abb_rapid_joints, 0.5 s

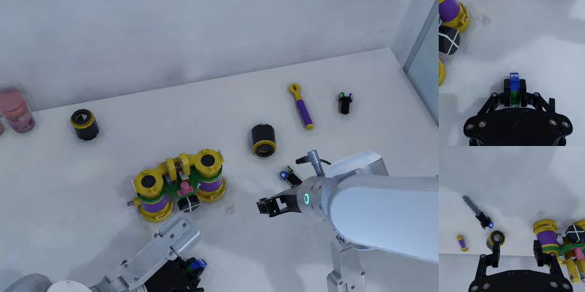R joints 104 47 -118 -107 -44 -25 46, 488 -166 111, 47 9 -88, -20 98 0, 48. L joints -49 42 71 -105 -54 42 -4, 430 -8 42, 35 -62 -70, -87 -50 1, 12. Camera 205 -3 744, 53 -12 -84, -21 -98 0
T_ROB_R: MoveAbsJ [104.4,46.9,-117.7,-106.8,-43.7,-25.1,45.9], vmax, fine, tool0;
T_ROB_R: g_MoveTo 48.4;
T_ROB_L: MoveAbsJ [-48.7,41.9,70.5,-104.7,-53.8,41.8,-4.4], vmax, fine, tool0;
T_ROB_L: g_MoveTo 11.8;

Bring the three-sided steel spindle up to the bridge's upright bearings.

T_ROB_R: g_MoveTo 49.8;
T_ROB_L: MoveAbsJ [-48.9,41.6,70.7,-104.7,-53.7,42.5,-4.1], vmax, fine, tool0;
T_ROB_L: g_MoveTo 26.5;
